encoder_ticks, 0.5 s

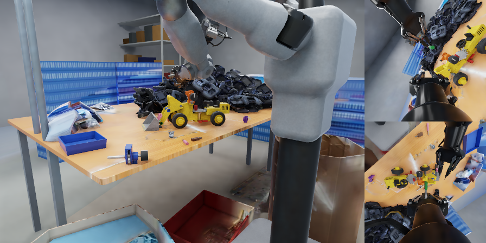R joints 74 68 -87 104 16 -21 -67, 517 -26 266, 50 -5 -86, 54 80 27, 7. L joints 117 35 -65 -132 -49 19 -38, 532 84 226, 87 -43 -25, -41 -32 -86, 26. Camera -249 853 295, 67 -71 -23, -73 -68 0
2887,2817,1056,3226,2231,1805,1286,7,3382,2445,1303,545,1494,2265,1611,26

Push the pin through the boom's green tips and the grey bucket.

2888,2847,1044,3171,2205,1808,1289,0,3364,2425,1203,507,1275,2279,1623,27
